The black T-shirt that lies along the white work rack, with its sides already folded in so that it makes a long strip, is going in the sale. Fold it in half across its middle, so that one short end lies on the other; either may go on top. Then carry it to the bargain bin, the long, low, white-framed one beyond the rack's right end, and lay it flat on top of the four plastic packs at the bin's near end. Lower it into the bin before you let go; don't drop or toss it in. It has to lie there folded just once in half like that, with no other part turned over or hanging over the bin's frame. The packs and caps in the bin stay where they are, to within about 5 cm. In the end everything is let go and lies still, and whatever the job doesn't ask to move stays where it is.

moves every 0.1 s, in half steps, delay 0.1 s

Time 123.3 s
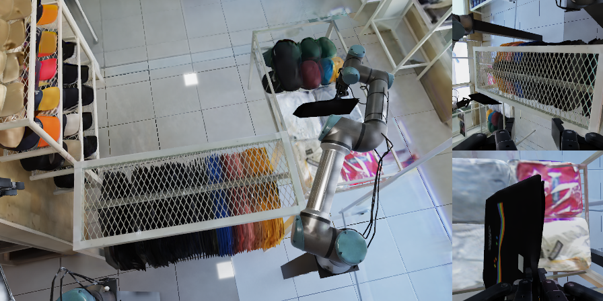C567 R649894497499598481515481403010 L339748325560576526425564485050

R510592513503480493491
R503556508501488496491
R500530504501494498491
R499516504
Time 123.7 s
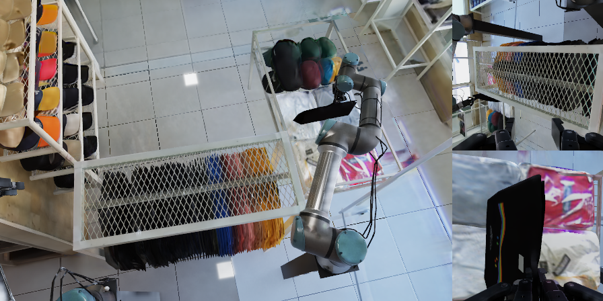C567 R651907499504598482524482405010 L339748325560576526425564485050

R497508503
R497506503
R497504503
hold
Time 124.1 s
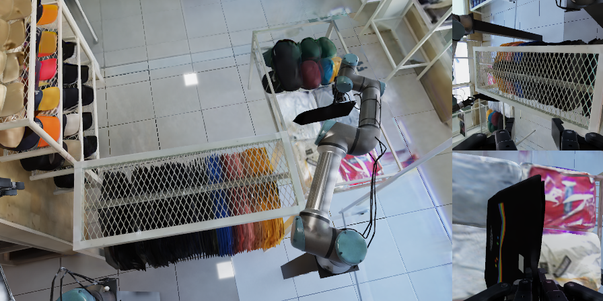C567 R651908499504598482524482405010 L339748325560576526425564485050

hold
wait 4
R504510495
R515540482
R532586461
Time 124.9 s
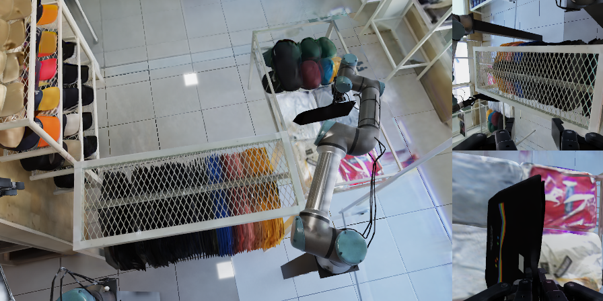C567 R651909499504598483525482405010 L339748325560576526425564485050

R550638432
R563684398
R567718361
R551676380
